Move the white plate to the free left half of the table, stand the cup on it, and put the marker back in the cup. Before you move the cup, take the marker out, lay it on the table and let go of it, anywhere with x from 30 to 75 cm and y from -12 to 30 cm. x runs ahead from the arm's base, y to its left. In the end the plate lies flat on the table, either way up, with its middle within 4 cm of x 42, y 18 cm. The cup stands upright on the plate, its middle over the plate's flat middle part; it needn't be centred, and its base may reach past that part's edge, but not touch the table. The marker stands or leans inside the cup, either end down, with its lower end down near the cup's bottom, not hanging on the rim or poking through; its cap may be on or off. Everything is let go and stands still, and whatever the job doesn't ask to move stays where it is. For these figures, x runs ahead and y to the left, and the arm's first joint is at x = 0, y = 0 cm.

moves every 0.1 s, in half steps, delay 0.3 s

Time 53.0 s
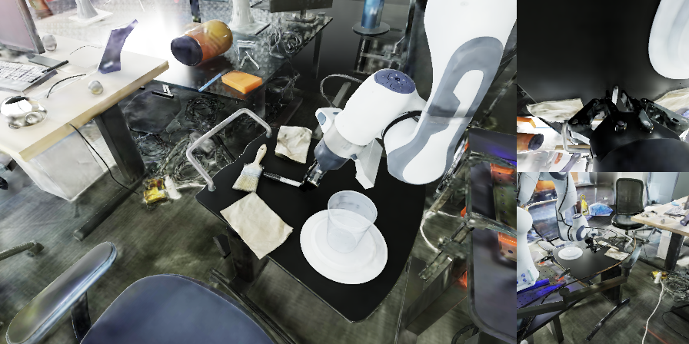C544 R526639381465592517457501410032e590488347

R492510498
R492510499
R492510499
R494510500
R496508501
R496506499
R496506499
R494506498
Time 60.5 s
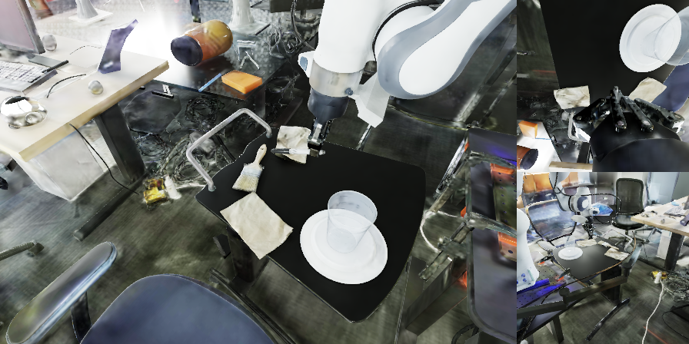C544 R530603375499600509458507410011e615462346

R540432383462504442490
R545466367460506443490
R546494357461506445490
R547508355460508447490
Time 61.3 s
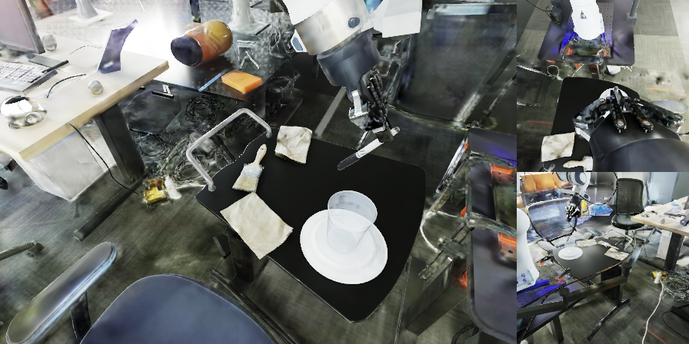C544 R552572341557580479462503408011e617460341

R463650497499510496490
R457654503503510499490
R456632507502508501490
R455610511504508501490
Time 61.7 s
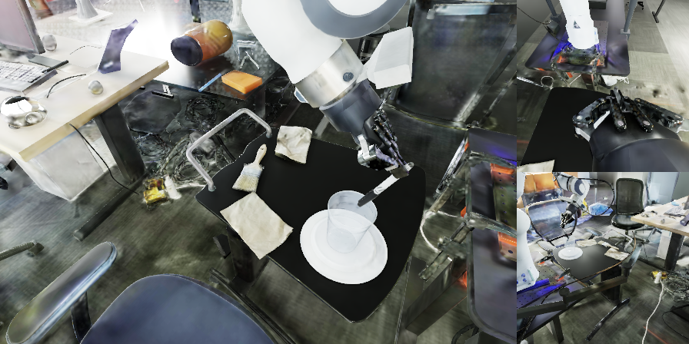C544 R556584333565570473462499408011e608466343

R455592517506506502490
R454580519507506504490
R458562518507504504490
R465550518507504504490
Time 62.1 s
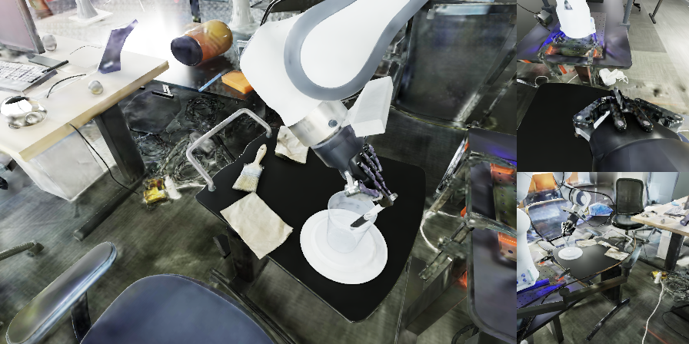C544 R555600332566569470460498408011e600474346

R469538517508502502490
R471534518508502502490
R474532517510502503490
R475532517508502502490
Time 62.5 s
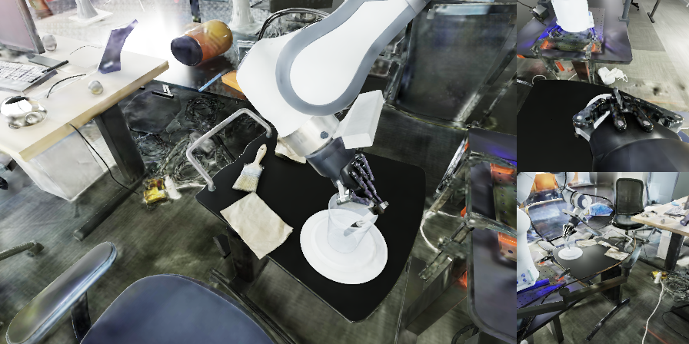C544 R553605332566569469459498409011e597478347

R476532515508502502490
R476532515508502502490
R476532515508502502490
R476532515508502502490
R476532515508502502490
R479530512508502502490
R485524508506504500490
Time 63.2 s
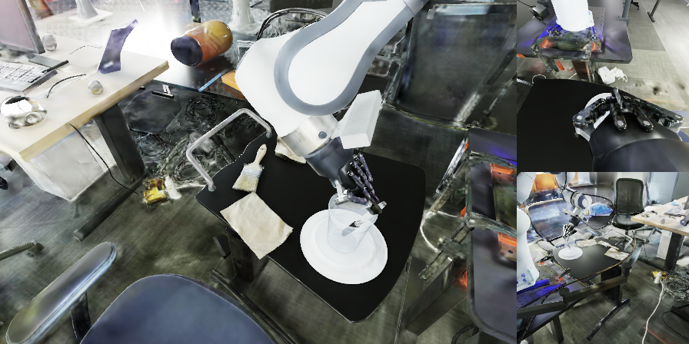C544 R552605332565569469459498409011e597478347

R492514504
R495506503
R497500503
hold
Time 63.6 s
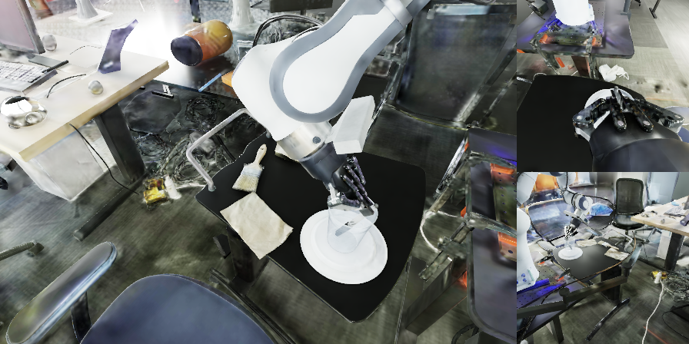C544 R550609334565570470459499409011e595480347

hold
hold
hold
hold
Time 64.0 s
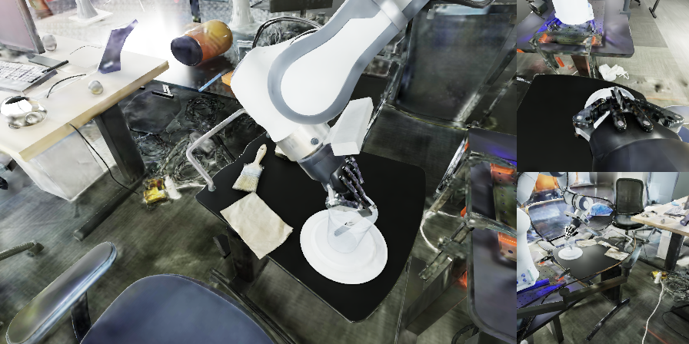C544 R549609334565570470459499409011e595481348

hold
hold
hold
R500498500499500502517
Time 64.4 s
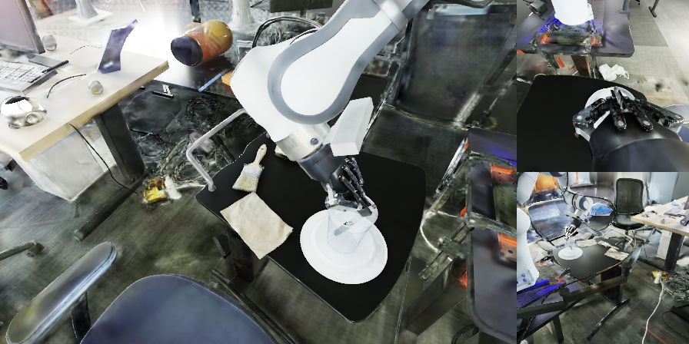C544 R549609334565570470458500409011e595481348

R500498500499500502517
R500498500499500502517
R503498499500498500509
hold
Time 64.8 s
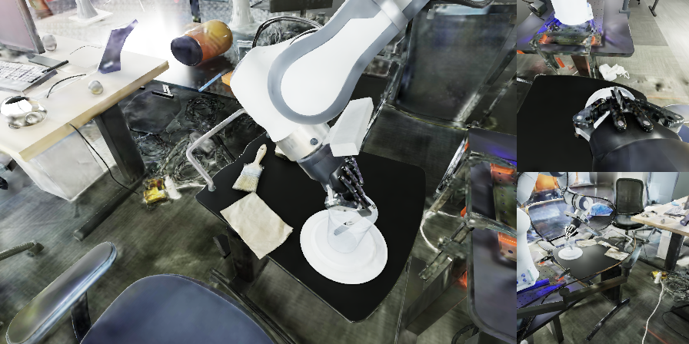C544 R549609334565570470458500409015e595481347

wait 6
R490476505
R479454512
R470430515503500505500
R467412517503500509500
R472394516510500522500
